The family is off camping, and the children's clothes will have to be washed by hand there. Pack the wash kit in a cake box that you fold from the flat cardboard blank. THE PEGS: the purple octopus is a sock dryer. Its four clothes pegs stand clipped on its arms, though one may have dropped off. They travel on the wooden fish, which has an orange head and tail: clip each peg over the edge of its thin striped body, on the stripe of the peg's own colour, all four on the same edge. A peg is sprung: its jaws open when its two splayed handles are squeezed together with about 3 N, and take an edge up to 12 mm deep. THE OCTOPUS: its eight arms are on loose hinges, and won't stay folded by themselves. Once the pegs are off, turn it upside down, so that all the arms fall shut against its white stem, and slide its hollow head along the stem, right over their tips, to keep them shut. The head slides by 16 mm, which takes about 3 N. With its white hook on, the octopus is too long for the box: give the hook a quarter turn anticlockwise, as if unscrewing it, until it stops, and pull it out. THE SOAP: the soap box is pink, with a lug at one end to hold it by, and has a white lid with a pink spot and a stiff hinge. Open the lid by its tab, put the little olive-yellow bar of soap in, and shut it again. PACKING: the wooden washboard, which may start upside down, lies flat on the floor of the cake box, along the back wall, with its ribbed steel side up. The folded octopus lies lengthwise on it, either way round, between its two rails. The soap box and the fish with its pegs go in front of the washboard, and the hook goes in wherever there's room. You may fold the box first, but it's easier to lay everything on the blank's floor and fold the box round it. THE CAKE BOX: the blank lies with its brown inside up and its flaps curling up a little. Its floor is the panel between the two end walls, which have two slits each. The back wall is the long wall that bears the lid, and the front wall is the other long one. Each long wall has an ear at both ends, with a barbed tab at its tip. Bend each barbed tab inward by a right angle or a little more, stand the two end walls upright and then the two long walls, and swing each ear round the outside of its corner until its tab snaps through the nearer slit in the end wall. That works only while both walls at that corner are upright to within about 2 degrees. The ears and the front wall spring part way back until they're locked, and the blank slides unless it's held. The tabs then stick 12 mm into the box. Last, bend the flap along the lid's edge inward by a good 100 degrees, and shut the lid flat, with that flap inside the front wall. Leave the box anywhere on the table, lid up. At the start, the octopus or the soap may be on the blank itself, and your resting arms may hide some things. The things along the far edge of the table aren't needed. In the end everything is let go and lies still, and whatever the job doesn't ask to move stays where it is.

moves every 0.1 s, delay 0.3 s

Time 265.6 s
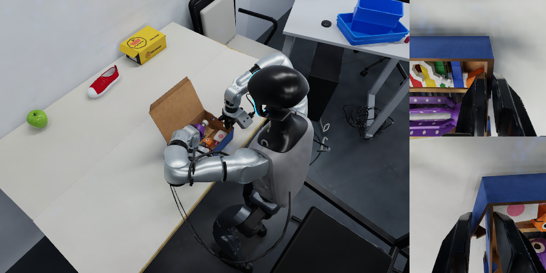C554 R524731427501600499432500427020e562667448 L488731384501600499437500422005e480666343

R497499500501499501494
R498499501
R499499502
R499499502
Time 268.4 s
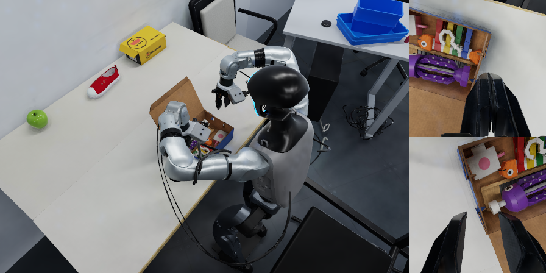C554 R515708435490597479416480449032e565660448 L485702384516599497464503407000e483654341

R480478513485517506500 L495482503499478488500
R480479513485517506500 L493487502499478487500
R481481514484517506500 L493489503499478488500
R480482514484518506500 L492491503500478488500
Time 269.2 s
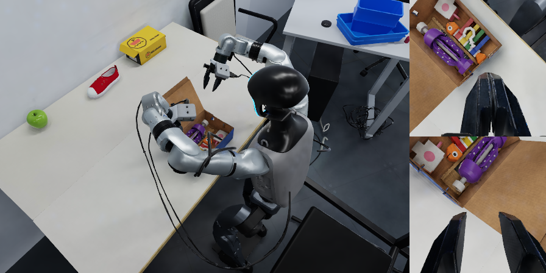C554 R502694445464583458409460498032e560662447 L481687386539592511515505401000e487646342

R481488515485517506500 L488503506503478489500
R481490516485518506500 L487508506504478490500
R481491516485518506500 L487511506505478490500
R482493516486517505500 L487515506505480491500
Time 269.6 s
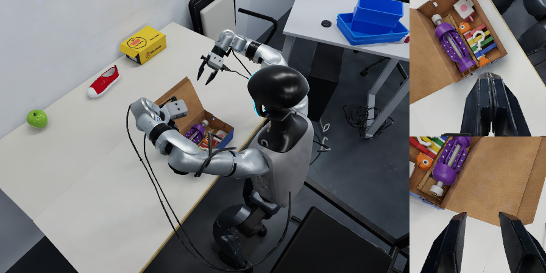C554 R495690450449573454414456524032e556664446 L478687388546586523539503408000e486647341

R484493514487515505500 L489516505504483492500
R488495512489512504500 L491514505504486493500
R494497508494507502500 L493511504503489494500
R498499504497503501500 L494509503503491495500
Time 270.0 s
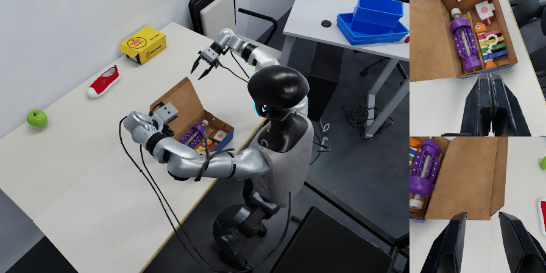C554 R489687455436562454424457548032e552666445 L474691389548579539561502421000e485650339

R500498502 L494508503502492497500
R499498499 L494507503502492497500
R499499498e504498502 L495507502502493497500
R499498498e505497502 L495507502502493496500
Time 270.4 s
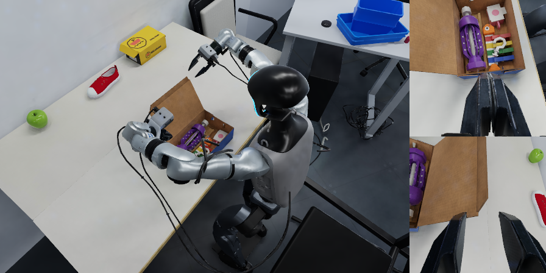C554 R487687458430557456430459558032e548667443 L472695390547574547570500429000e484652338

Re505498502 L496505502502495497500
R500502499e505498502 L497503502501496499500
R500502499e504498502 L497500501
Re504498502
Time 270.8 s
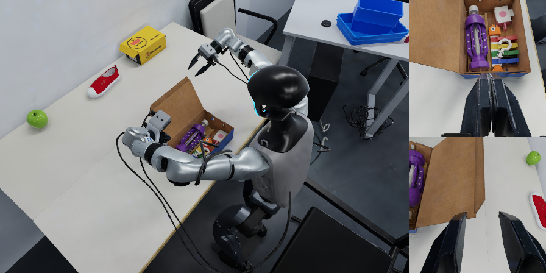C554 R487686458430556456430458558032e547667443 L470698391546572552575499434000e484654338

L498500500
hold
R501500502
R501499502
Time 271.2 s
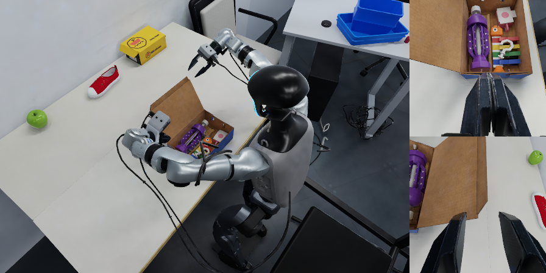C554 R487686458431556455429459558032e548667443 L470698391546571553576499435000e484654337

hold
hold
hold
R491506496
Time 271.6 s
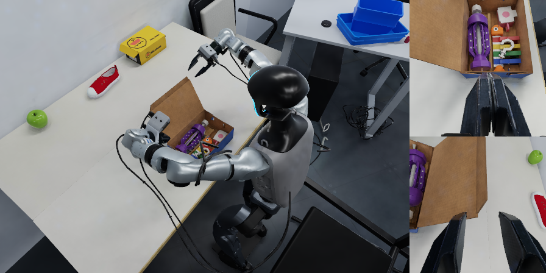C554 R487686458430556456430459558032e548667443 L470698391545571554577499436000e484654337

R482513492501501500500
R480516490
R484515492
R490510495
R494506497
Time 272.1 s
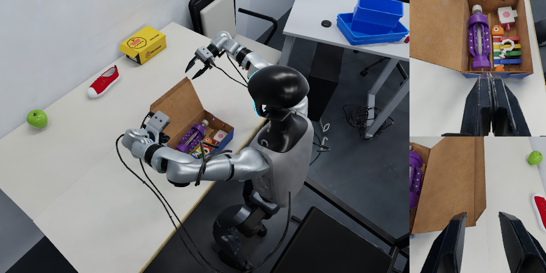C554 R483689456430556456430458558032e546668442 L470698391545571554577499436000e484654337

R497504498500500499468
R499502499500499499468
R499501499500499499483
hold
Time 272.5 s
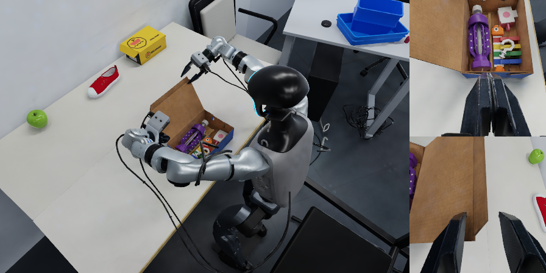C554 R479692454429556457431458559025e543669440 L470698391545571554577499436000e484654337

hold
R498500500
R503498495505499507498
R509496491509499513498
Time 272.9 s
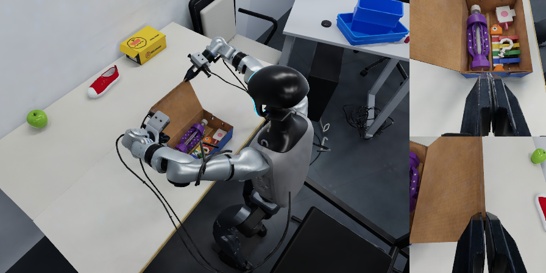C554 R479692454430557456430459558003e544670440 L470698391545571554577499436000e484654337

R512494479512496517499
R509494466512492517499
R509495470512492518499
R511496475512493518499
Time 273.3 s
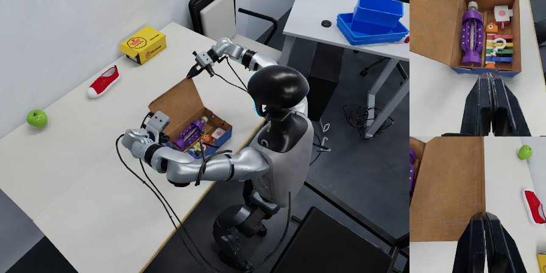C554 R482692457423553465438447558002e556671446 L470698391545571554577499436000e484654337

R511496477513493518499
R511496478513493518499
R511497478513493518499
R512498478513492518499
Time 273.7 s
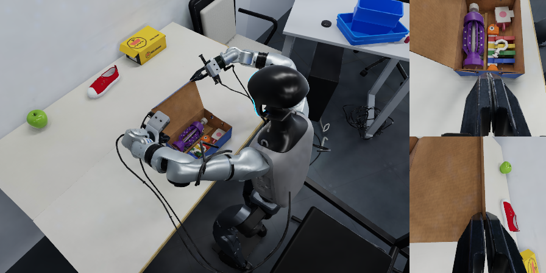C554 R486690452413541471450426546003e570671449 L470698391545571554577499436000e484654337

R513499478514492517499
R513499479514493517499
R513500479514493517499
R513501480514493517499
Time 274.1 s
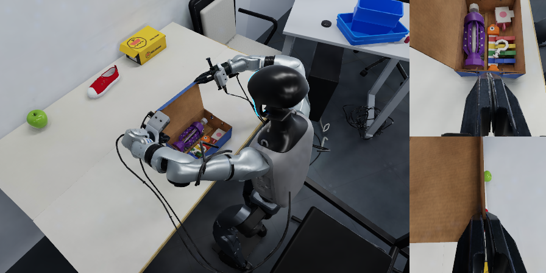C554 R489689448407526474467411530003e577672449 L470698391545571554577499436000e484654337

R514502480514493516499
R514503480514494516499e512511497
R514503482515494516499e511513497
R513503483515495516499
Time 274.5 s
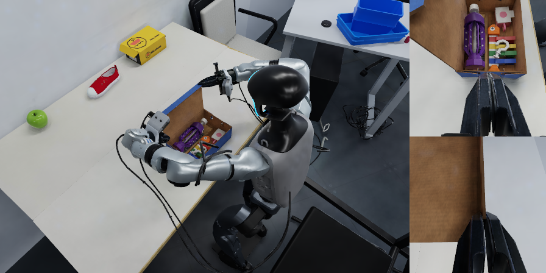C554 R493688444404510474486402513003e582673448 L470698391545571554577499436000e484654337

R512504484516495515499
R512505484516495516499
R512506484516495516499
R512506485516495516499
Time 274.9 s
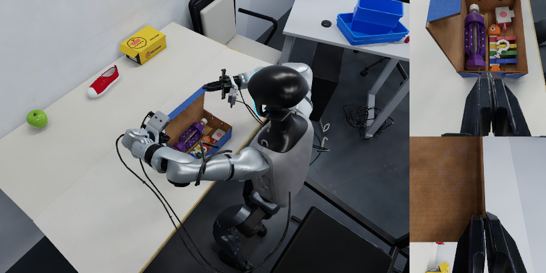C554 R497689440404495471506400495003e585677447 L470698391545571554577499436000e484654337

R512506486516496515499
R512507487516496515499
R512507488517497515499
R511508489517497515499
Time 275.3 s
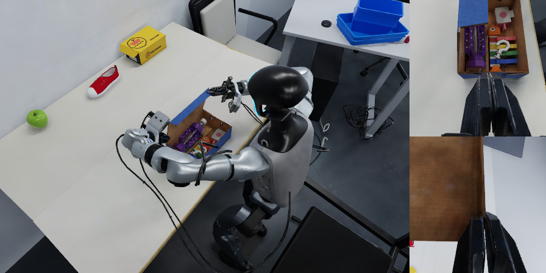C554 R501690436408482466527406478003e586680446 L470698391545571554577499436000e484654337

R511509489517497515499
R511510490517498515499
R512511490517498515499
R512512490517498515499
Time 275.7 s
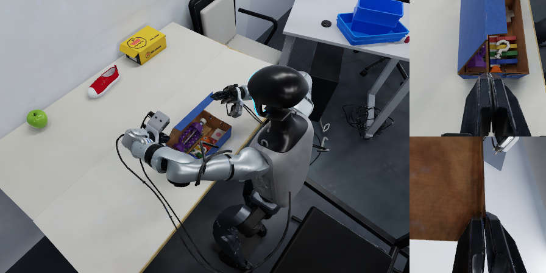C554 R504692432414472459545419462003e586685445 L470698391545571554577499436000e484654337

R515515488517497514499
R517518486517497513499
R513514489512498508499
R507508494506499503499
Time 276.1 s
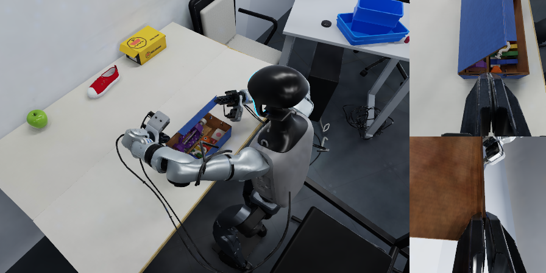C554 R508695429421464451560438449003e585690444 L470698391545571554577499436000e484654337

R504505497502499499515 L510500512
R503504497500499499515 L519500523
R502503499500500499510e504504497 L519501521
R512506510 L518501519
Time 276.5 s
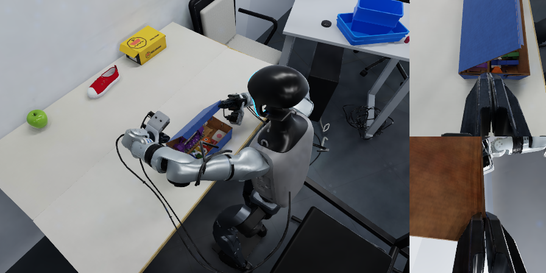C554 R511698427426462444567451444004e585693442 L470698391545571554577500437000e484654338

R521507521 L518500521
R525507526 L520499522
R518504521 L514499515501501499500
R515502518 L508499508
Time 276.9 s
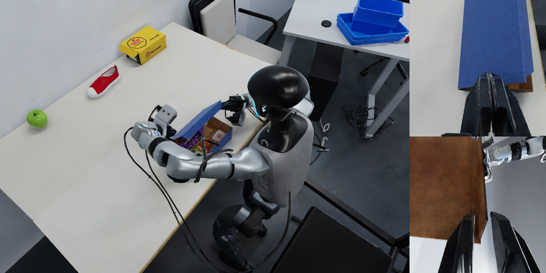C554 R514700427426463443567451445016e586694442 L475698399544572554577500437000e484652339

R514500518 L503498503
R513500518 L502499501
R511500516 L502500501
R509500513 L502500501
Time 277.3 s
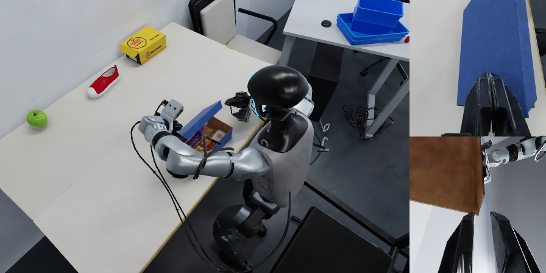C554 R520701433427463443568452445016e588693442 L479698403545571554577500436000e484651341

R508500512
R507500511
R507500510e504503497
R507499510e504503497
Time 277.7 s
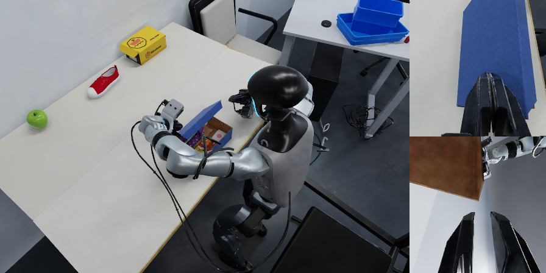C554 R524701438427463443568451445016e589692442 L480698403545571554577500436000e484651342

R506500508
R504499506
R502500504
R501499503
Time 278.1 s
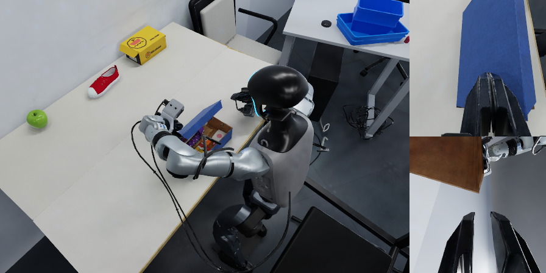C554 R526701440426463444567451444016e589693441 L480698403546571554577500436000e484651342

R501500502e501496502
R501501501e501495502
R501501501e501495502
hold
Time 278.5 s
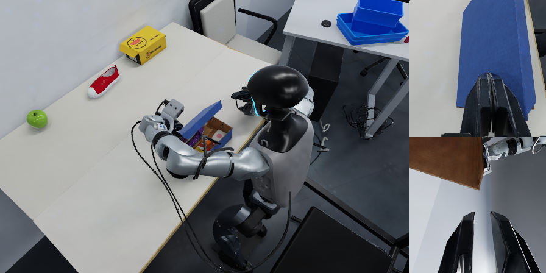C554 R527701441426463443567451444016e590695440 L480698403546571554577500436000e484651342

hold
hold
hold
hold
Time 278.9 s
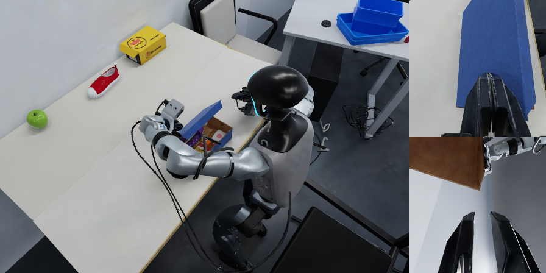C554 R527701442426463444567451444016e590694440 L480698403546571554577500436000e484651342

L505508493
L511517487
L517524482
L519526482
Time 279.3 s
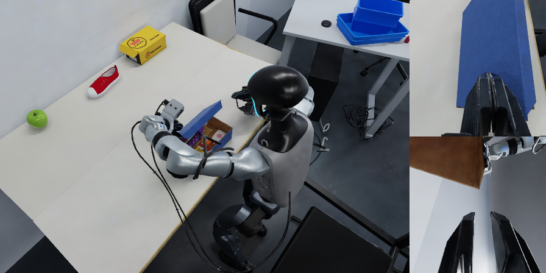C554 R527701442426463444567451444016e590694440 L480698403546570554577499436000e484651341

L520530482497503500500
L519532483497503500500
L516534484497502500500
L514532487
